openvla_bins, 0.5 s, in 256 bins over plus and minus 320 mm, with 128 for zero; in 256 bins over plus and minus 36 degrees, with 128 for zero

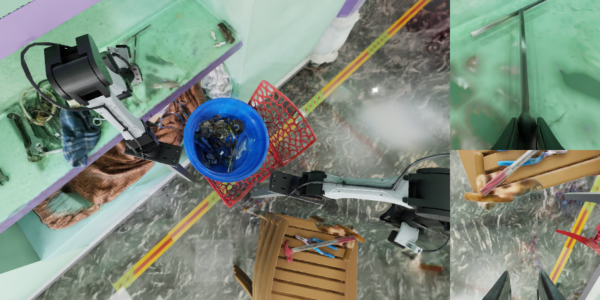R 602 260 726, -10 39 92, -89 -44 9, 22. L -383 -350 816, -5 -68 73, 100 -5 2, 16. Camera 1136, 2 -26 -97

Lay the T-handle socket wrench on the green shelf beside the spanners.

99 172 137 137 156 210 130 128 129 132 126 127 124 0
